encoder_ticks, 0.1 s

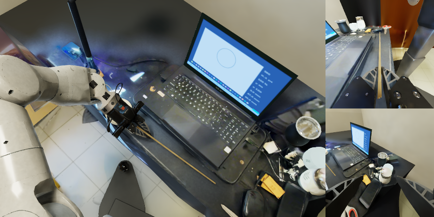R joints -132 -63 167 -130 19 49 76, 253 -412 244, 76 28 -58, 36 -93 3, 82. L joints 163 46 -106 -83 -69 -48 -47, 335 163 50, -21 -82 -54, -96 28 -5, 5. Camera 94 32 861, 40 13 -91, 34 -94 1
552,1333,3950,567,2262,2605,2917,82,3906,2575,840,1102,1260,1503,1510,5

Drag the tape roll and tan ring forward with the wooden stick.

552,1333,3950,567,2262,2605,2917,82,3995,2600,788,1177,1230,1495,1469,0
